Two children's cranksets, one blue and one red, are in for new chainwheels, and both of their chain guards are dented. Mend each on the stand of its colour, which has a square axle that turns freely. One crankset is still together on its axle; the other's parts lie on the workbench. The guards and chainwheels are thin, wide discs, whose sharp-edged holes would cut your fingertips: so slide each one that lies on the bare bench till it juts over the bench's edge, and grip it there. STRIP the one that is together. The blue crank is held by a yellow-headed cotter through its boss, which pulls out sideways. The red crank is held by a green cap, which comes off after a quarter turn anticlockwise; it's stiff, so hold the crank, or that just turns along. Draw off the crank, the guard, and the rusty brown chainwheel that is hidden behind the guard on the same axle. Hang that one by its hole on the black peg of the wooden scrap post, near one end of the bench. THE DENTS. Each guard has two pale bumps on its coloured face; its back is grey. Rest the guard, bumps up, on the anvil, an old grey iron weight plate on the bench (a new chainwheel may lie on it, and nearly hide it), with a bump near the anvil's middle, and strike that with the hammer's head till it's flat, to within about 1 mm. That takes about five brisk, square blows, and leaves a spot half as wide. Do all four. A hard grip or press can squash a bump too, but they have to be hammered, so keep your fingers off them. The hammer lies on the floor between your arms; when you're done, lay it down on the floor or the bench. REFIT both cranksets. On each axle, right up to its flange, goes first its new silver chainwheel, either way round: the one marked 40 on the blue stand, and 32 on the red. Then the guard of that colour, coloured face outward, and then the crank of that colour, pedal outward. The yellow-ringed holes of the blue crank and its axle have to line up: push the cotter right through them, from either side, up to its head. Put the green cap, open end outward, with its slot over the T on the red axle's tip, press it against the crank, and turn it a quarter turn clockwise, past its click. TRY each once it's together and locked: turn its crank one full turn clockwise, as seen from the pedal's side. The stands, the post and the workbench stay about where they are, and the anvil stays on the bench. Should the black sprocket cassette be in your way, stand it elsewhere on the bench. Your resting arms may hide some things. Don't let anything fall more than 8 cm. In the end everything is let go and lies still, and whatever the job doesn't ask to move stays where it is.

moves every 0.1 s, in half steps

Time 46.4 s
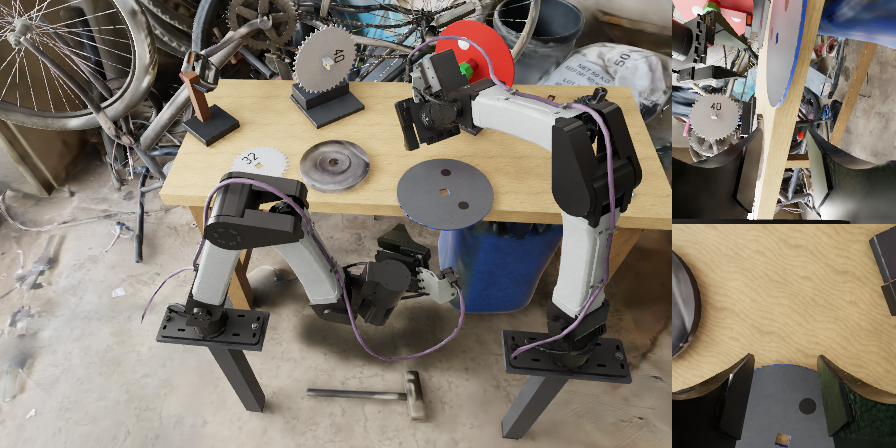C552 R533691452473571564592499540061 L524705393553511584511597481043

L555502475538462519500
L546494498533466519500
L524482517522474513500
L513478526514482508500
L500480534508488503500
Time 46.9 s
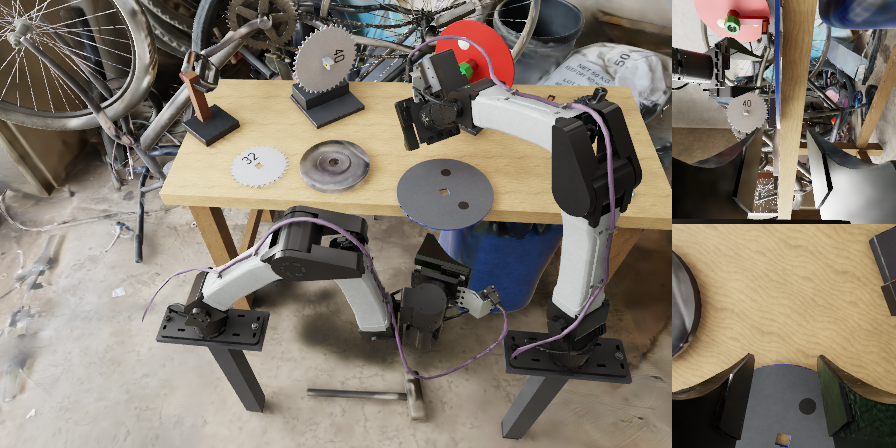C552 R533691452473571564592499540061 L535707391540500592501600499043

L500486542506492499500
L498494530
L496500517
L498498506
L498498503
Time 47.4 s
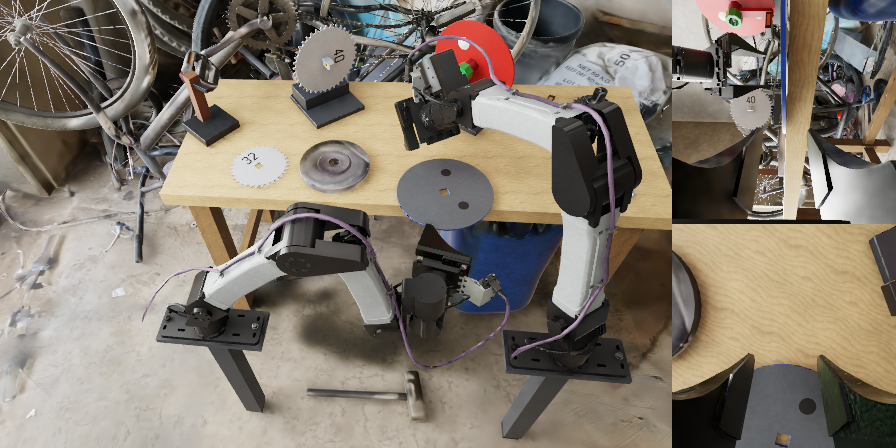C552 R533691452473571564592499540061 L534706395536499593499600501043

hold
hold
hold
hold
hold
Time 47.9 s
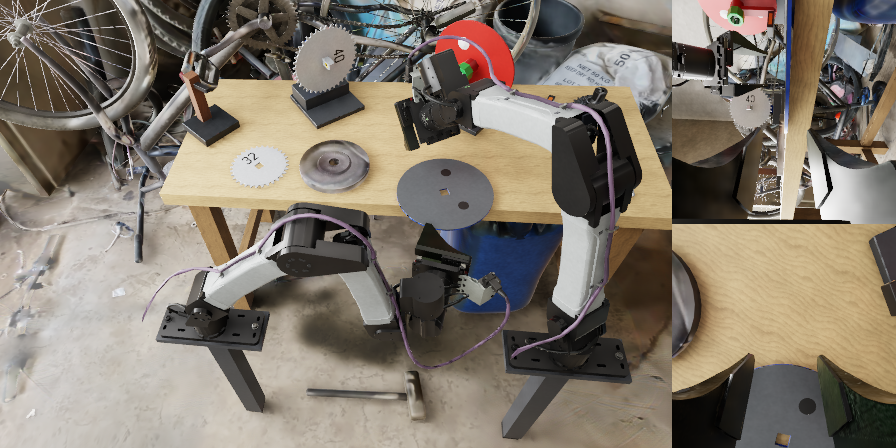C552 R533691452473571564592499540061 L534705395536498593502600501043

hold
hold
hold
hold
hold
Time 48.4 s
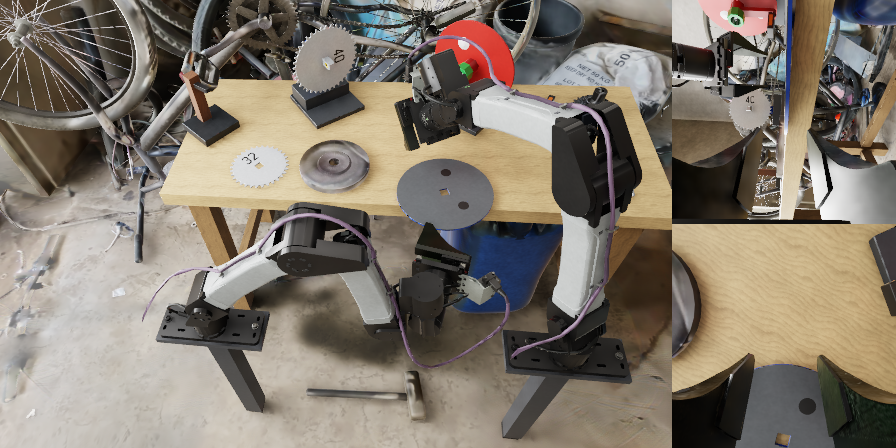C552 R533691452473571564592499540061 L534705396537498593502600501043

hold
hold
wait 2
L509504509499502504500
L516508516500502507500
L518504523498502506500
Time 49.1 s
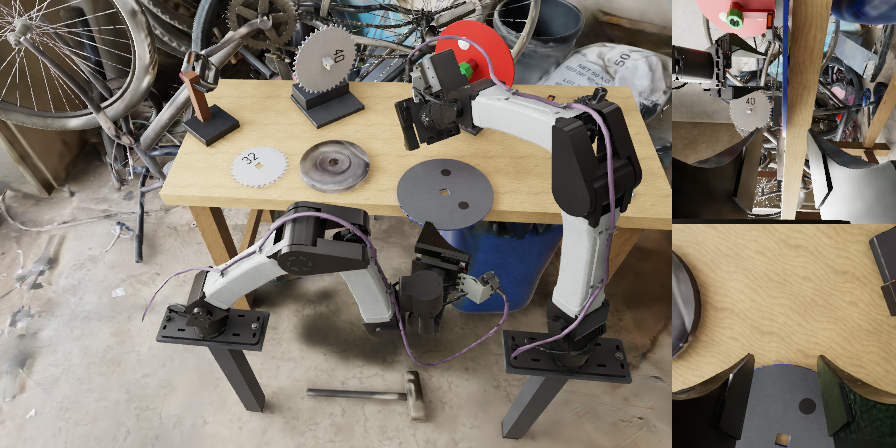C552 R533691452473571564592499540061 L535706397537499593500600502043

L519500525499502502500
L519494525500500497500
L517492524499500494500
L516492516499500494500
L514492508
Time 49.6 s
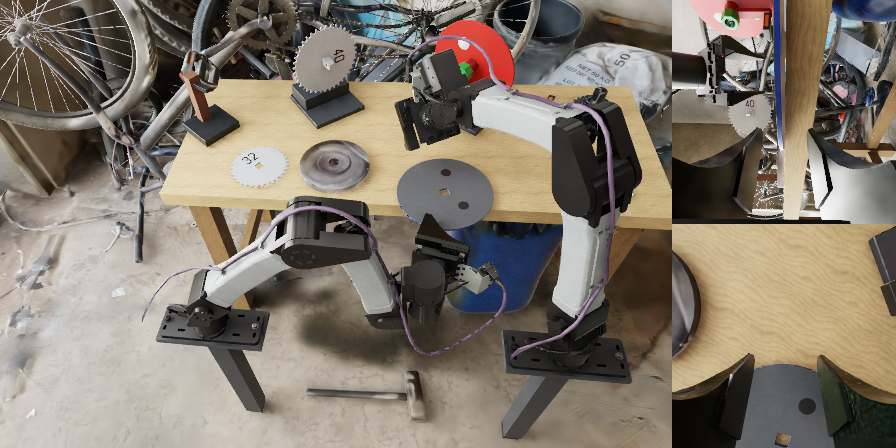C552 R533691452473571564592499540061 L535706403537499593499600502043

L514492500
L514492498
L514492498
L514492498
L511494498
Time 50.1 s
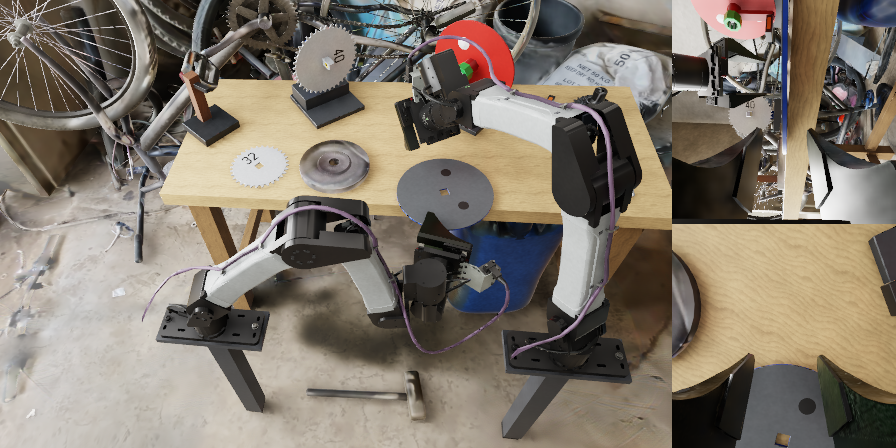C552 R533691452473571564592499540061 L536705403537498593501600502043

L507500497
hold
hold
hold
hold
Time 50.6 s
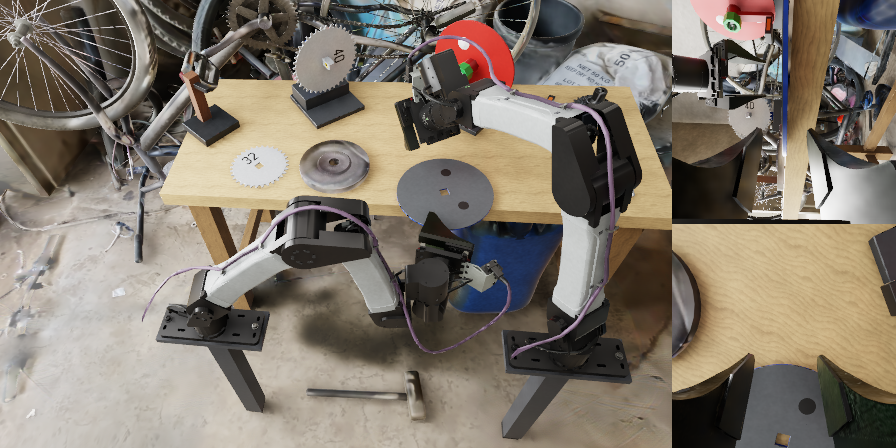C552 R533691452473571564592499540061 L537705403537499593501600501043

hold
R519486491509494494486 L500500497498500499460
R537472479517486490486 L498500499500500500460
R564450462531472480491 L498498499500500500475
R583420446545462475500
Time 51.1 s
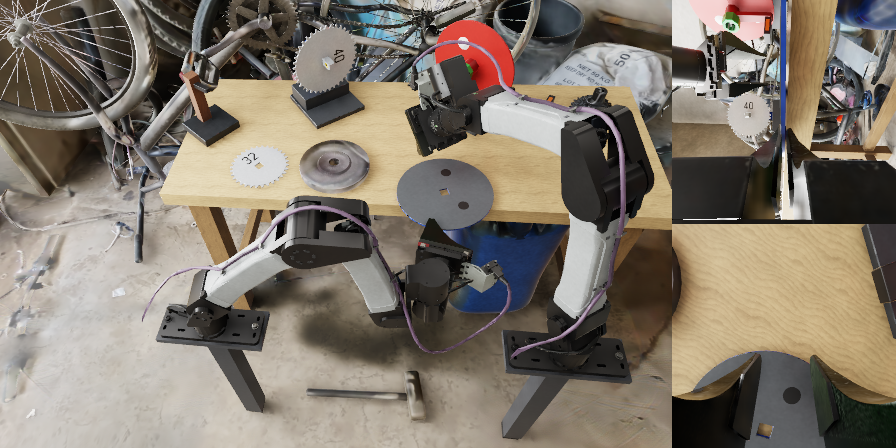C552 R540692448473571565588491546047 L537706403537499593501600501004

R591388444560452471500
R590376446568446470500
R588384445569444465500
R586398441567442461500
R580408439566440459500 L499472502
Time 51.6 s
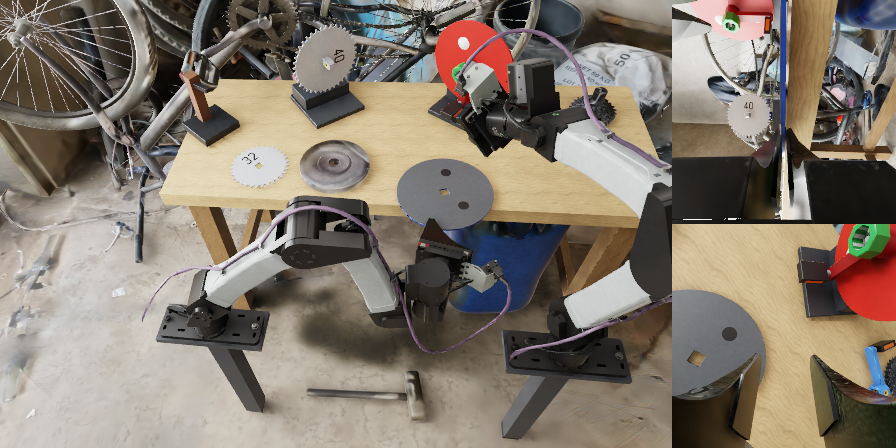C552 R561671437465550579568456559047 L537706403537499593501600501004

R575414435566438459500 L497446500
R562420433567436457500 L484422506497500483497
R549426431566434456500 L470398511496500468497
R520440433564432457500 L451378517492502445497
R500452434565432460500 L439370523491502433497
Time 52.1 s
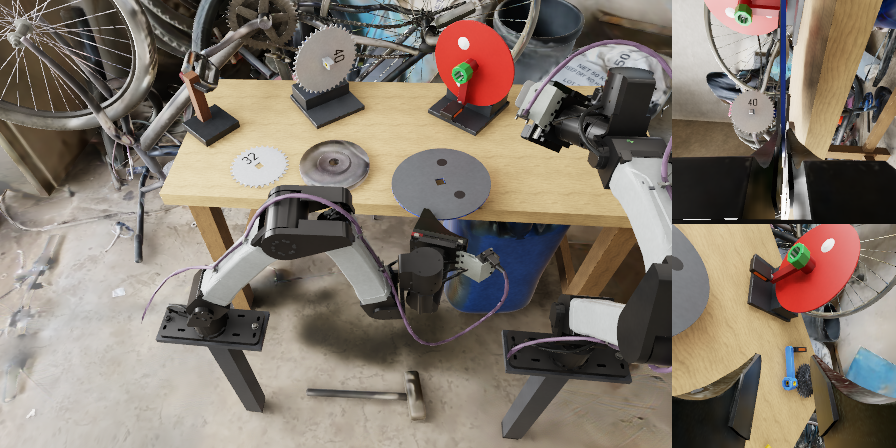C552 R580656427452529583537421549047 L533696403537498593508600499004

R455478449560434464500 L424364532489504419497
R425488464558440470500 L416360536487506405497
R405494479552450475500 L421372535482508397497
R403492488547460482500 L430384534480512393497
R411488494545470485500 L449408530476514395497
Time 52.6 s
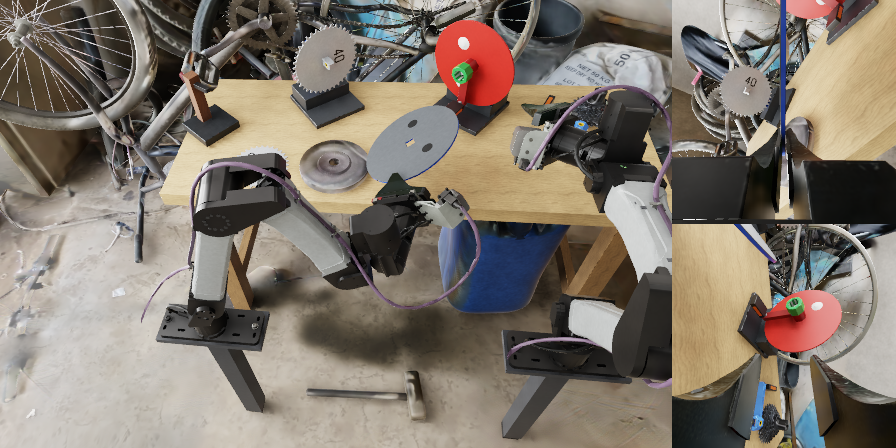C552 R569657423431517571511406533047 L519676410534490593554583489004

R421488498541478487500 L462428529476516399497
R427494502537486489500 L479446527472516404497
R433500509533490491500 L485462524471516409497
R439504511532494493500 L491476523471516409497
R441502510532498493500 L492484521471514409497
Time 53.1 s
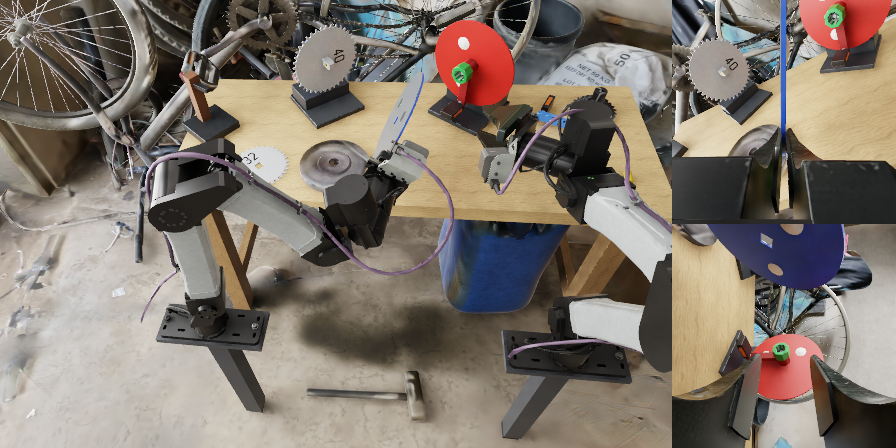C552 R553657423422509561501401517047 L514668415531487594589540476004

R444496510532498493500 L495492518474510405497
R448490512532500493500 L495492514475508404497
R458490514527502497500 L496494512480506400497
R466490513521504498500 L494492513482502397497
R474490513517506500500 L494494513483498392497
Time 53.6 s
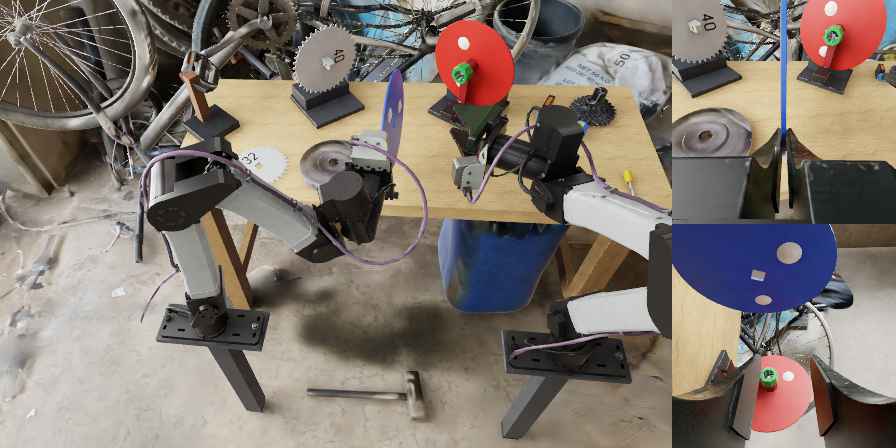C552 R542658426419505558497400505047 L514670418526487596595489472004

R477488515513506502500 L492498514483496392497
R486486512510506503500 L486502517481492391497
R495480507510508503500 L480498518481490391497
R500470500512506504500 L476490517480490390497
R500470497512504504500 L473484518480490390497
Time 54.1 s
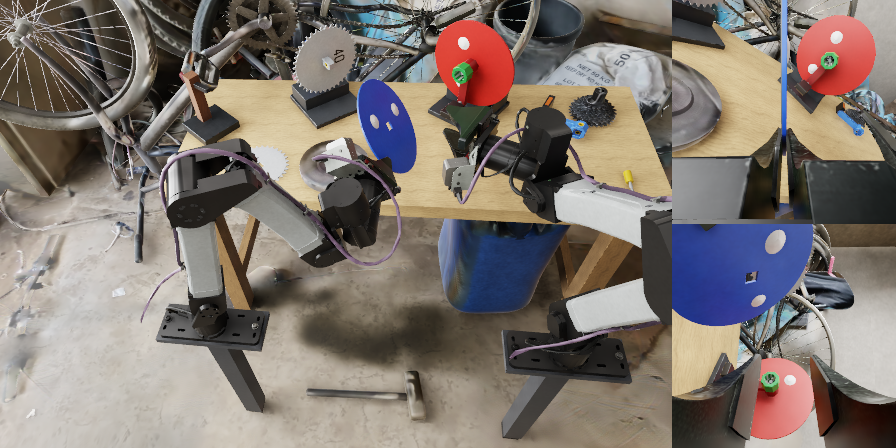C552 R540660428420505559496400504047 L513673421515488598576438481004

R500472497510504503500 L467472519480494390497
R498474496509504504500 L463464521479496395497
R498476496508504503500 L463436521480502400497
R501480496506502502500 L472410519482506404497
R502484497 L495404511483512420497
